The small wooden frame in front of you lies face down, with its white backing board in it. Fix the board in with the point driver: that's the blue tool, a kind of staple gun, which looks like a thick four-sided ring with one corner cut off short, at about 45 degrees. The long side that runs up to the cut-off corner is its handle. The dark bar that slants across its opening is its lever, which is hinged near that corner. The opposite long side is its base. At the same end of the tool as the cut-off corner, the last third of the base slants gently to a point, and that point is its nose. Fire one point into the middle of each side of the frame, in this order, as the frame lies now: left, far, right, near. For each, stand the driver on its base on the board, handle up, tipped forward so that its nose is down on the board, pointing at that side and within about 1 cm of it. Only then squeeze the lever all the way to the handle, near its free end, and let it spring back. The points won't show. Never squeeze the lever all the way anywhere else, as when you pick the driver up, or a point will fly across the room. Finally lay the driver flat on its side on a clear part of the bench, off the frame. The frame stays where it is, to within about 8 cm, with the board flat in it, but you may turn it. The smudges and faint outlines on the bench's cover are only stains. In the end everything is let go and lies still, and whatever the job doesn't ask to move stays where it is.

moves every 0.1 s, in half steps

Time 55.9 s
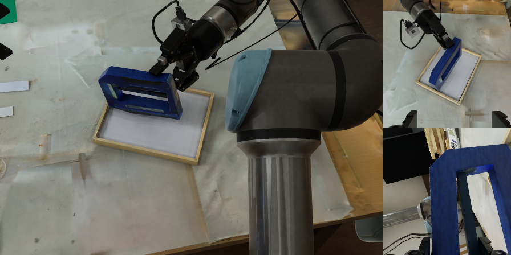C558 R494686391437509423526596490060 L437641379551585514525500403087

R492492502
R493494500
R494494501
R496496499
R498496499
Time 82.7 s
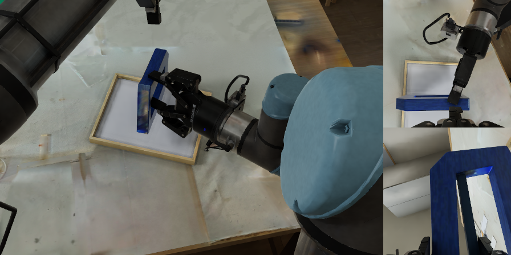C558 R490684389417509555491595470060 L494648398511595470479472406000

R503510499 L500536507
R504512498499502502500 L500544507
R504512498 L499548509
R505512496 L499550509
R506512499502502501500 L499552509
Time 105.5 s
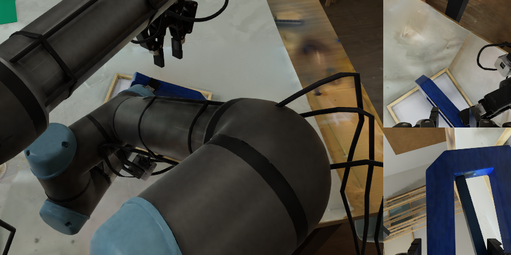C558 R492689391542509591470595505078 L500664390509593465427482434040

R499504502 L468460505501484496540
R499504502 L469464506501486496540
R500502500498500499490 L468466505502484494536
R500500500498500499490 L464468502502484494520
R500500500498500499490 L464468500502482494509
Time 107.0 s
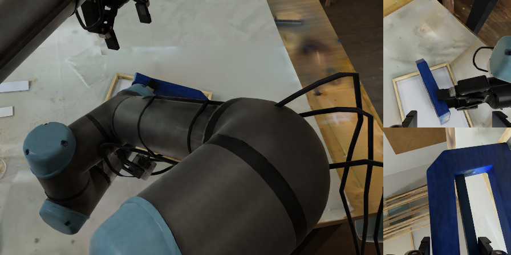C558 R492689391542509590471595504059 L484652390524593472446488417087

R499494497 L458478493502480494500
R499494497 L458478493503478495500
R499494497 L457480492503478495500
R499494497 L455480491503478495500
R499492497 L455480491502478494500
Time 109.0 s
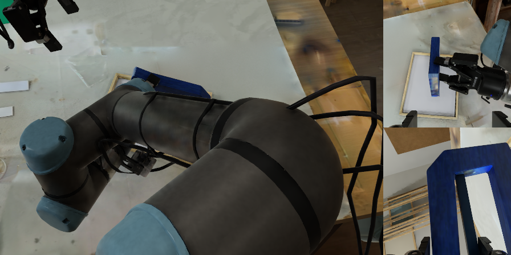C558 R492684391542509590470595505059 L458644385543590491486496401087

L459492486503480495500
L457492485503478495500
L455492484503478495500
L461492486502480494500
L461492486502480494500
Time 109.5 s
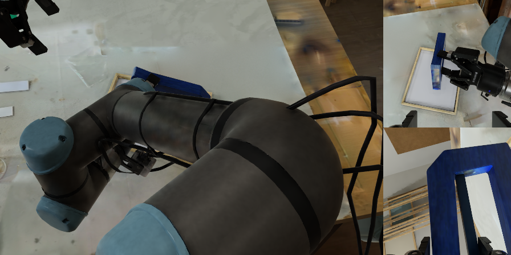C558 R492684391542509590470595505059 L452643383546589497497498400087

L461492486502480494500
L460492484502480494500
L460492484502480494500
L461494486503482495500
L465494488503482495500
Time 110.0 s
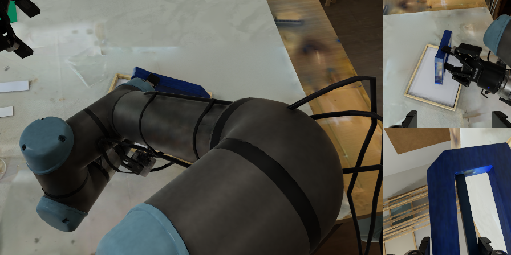C558 R492684391542509590470595505059 L446643381549587503507499400087

L471494490502486497500
L474496489502486497500
L475496490501488496500
L477496491501488496500
L478496493501490496500
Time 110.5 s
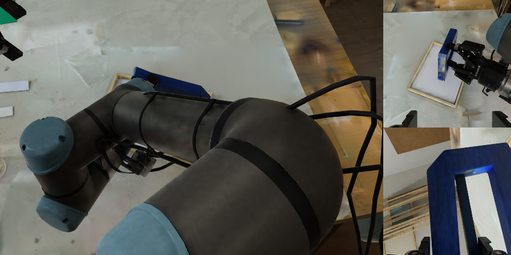C558 R492684391542509590470595505059 L442642380550586507514499401087

L481496492502490497500
L483496493501492498500
L486496493501492498500
L486496493501492498500
L487496494501494498500
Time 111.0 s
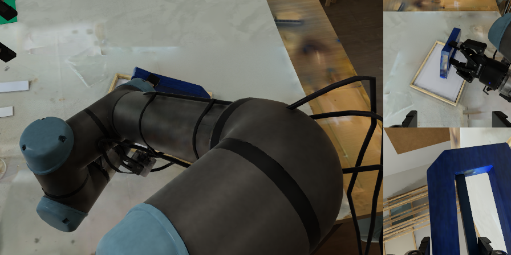C558 R492684391542509590470595505059 L439642379550586509519500402087

L489496495501494498500
L489496495
L491496496501494498500
L491498496
L492498497
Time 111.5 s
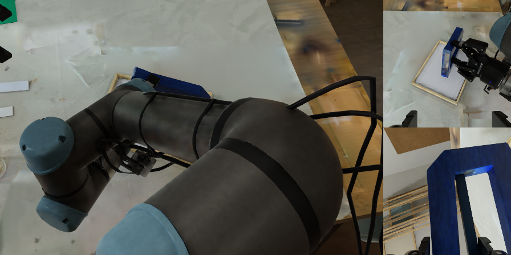C558 R492684391542509590470595505059 L437642378551585511521500402087

L493498495501496498500
L493498495
L493496495501496498500
L493496495
L493496495499496497500
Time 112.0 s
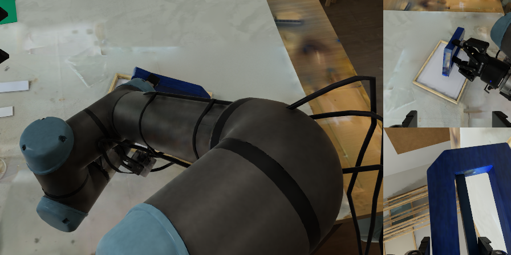C558 R492684391542509590470595505059 L436642378551585512523500403087

L492498497
L492498497499496497500
L495498497
L497498498
hold
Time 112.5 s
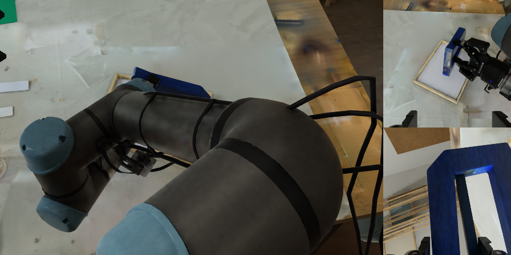C558 R492684391542509590470595505059 L435642377552585513525500403087

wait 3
R506500502
R524500511497498498500
R549502524495494497500
R582502537492490494500
R612502545490486493500
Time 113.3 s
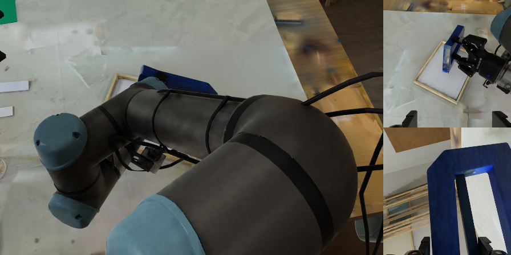C558 R497684393540510591471596502059 L435641377552584513525500403087

R643504547488482489500
R665504538488478489500
R681506522487476487500
R689506501489472485500
R687508475490470483500
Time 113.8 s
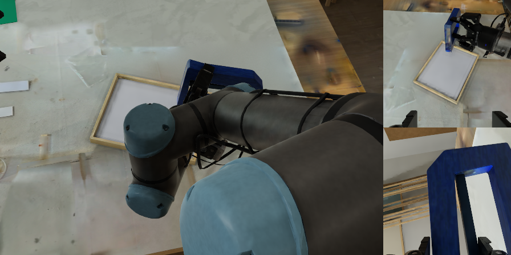C558 R519685399531514594477597494059 L435641377552584513525500403087

R678508450491470482500
R660508426495470479500
R639508404496470481500
R615508389499470480500
R588508383501472481500
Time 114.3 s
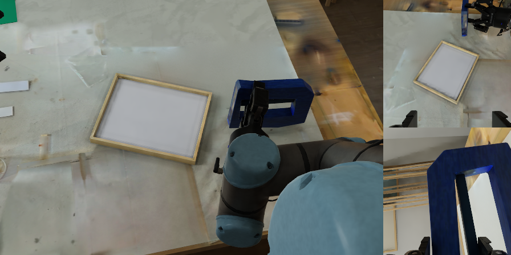C558 R545687390518515597488598487059 L435641377552584513525500403087

R565508384501476481500
R542508393502478482500
R526506409503482485500
R515504433502488489500
R506502456503492492500
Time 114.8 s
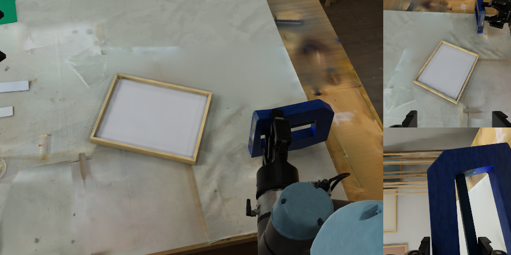C558 R553688373507514599498599487059 L435641377552584513525500403087

R503500475502496497500
R502500487
R502498494
hold
hold
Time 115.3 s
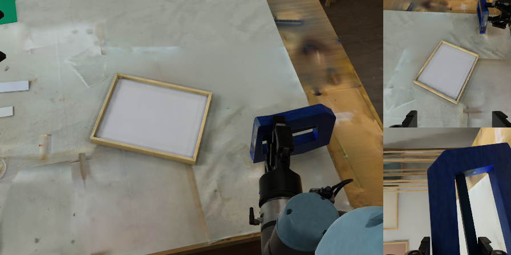C558 R553688371506513599499599487059 L435641377552584513525500403087

hold
hold
R497512505494500498500
R496524509488500497500
R494534515482500495500
R495540518480500494500
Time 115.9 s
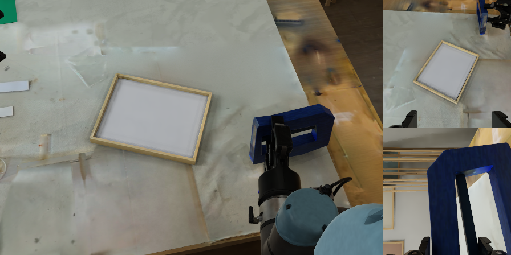C558 R553690371506516598501599484059 L435641377552584513525500403087

R493538524471500492500
R491536530464500490500
R491528530462500491500
R491524535456500489500
R490520536453500487500
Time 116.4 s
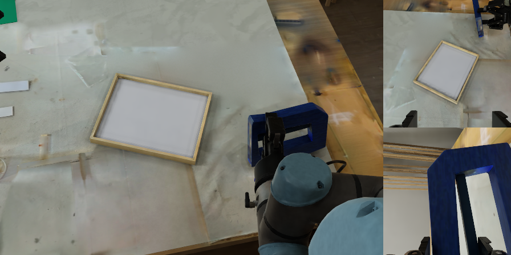C558 R552695376507533594505594467059 L435641377552584513525500403087

R492516533459500489500
R492518533455500488500
R490520532453500487500
R492520529459500489500
R491522528456500489500
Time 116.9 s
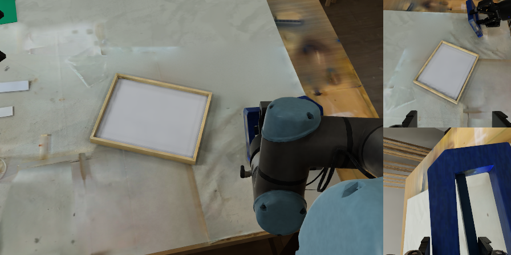C558 R551697381509551585510585448059 L435641377552584513525500403087

R491526530453500487500
R492524526458500491500
R492528526455500488500
R492530526453500487500
R493528522459500489500
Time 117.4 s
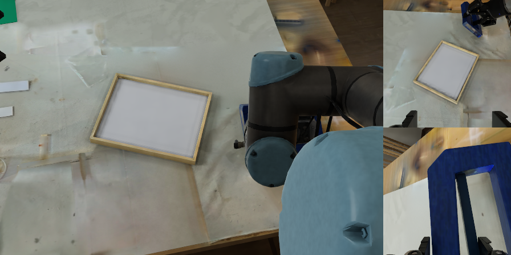C558 R550701386513570571515569429060 L435641377552584513525500403087

R493532522455500488500
R494534520453500487500
R493532517458500491500
R494534515455500488500
R494538515453500487500
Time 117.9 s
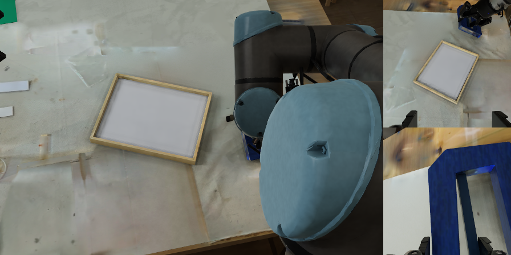C558 R549705389517583553519550416060 L435641377552584513525500403087

R495534514459500489500
R495536514455500488500
R495540514453500487500
R496534509459500489500
R496538509456500489500
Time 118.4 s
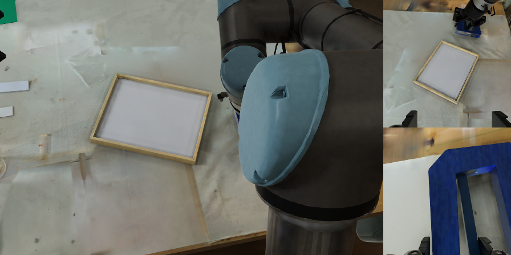C558 R548711392523591533521529407060 L435641377552584513525500403087

R497540508455500488500
R498540506453500487500
R498540503455500488500
R500530500465500491508
R502520494476500493508
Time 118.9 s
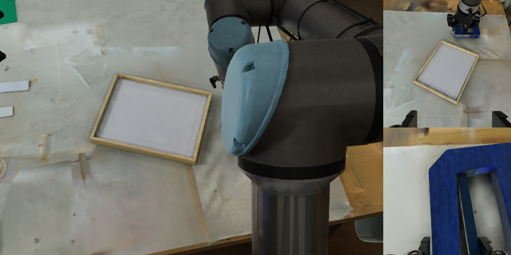C558 R548716393528595513522507403060 L435641377552584513525500403087

R504512491486500495522
R506508487492500497522
R507504490496500499519
R507502493497500501514
R509496494498500499508
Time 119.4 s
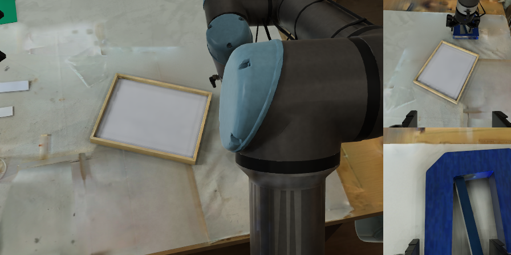C558 R549717392529595509522502403082 L435641377552584513525500403087

R507490497
R504466498
R504444498
R502402497498500499506
R501368498498500499506
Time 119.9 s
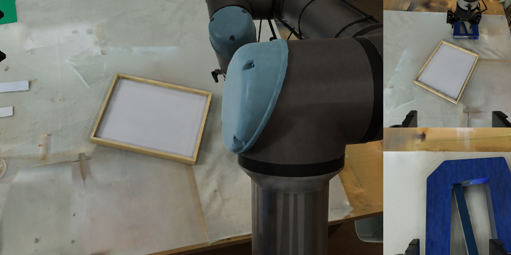C558 R549711391529595509522502403082 L435641377552584513525500403087

R501342498500500500506
R501326498500500500506
R501364498
R501404498
R499446497
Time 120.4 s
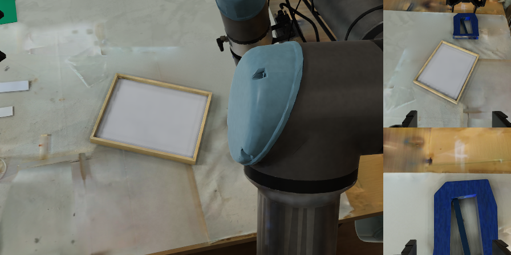C558 R549690391529595509522502403087 L435641377552584513525500403087

R499472497
R498486499
R498494499
hold
hold
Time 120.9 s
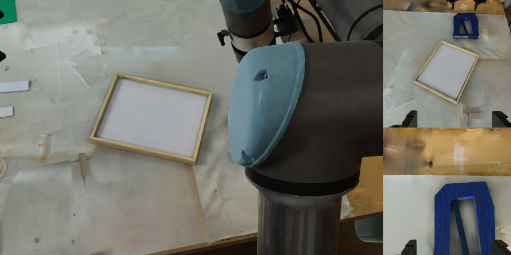C558 R549687391529595509522502403087 L435641377552584513525500403087

hold
hold
hold
hold
hold
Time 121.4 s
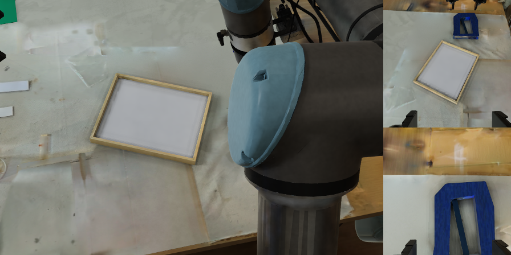C558 R549687391529595509522502403087 L435641377552584513525500403087

hold
hold
hold
hold
hold
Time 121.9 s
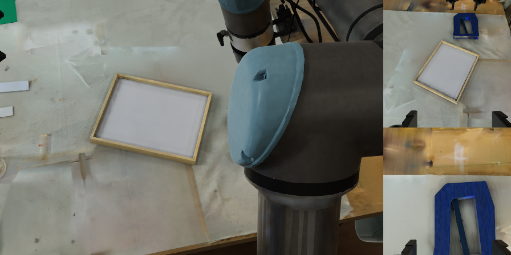C558 R549687391529595509522502403087 L435641377552584513525500403087

hold
hold
hold
hold
hold
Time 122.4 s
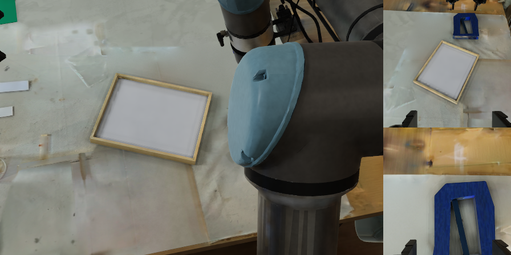C558 R549687391529595509522502403087 L435641377552584513525500403087

done
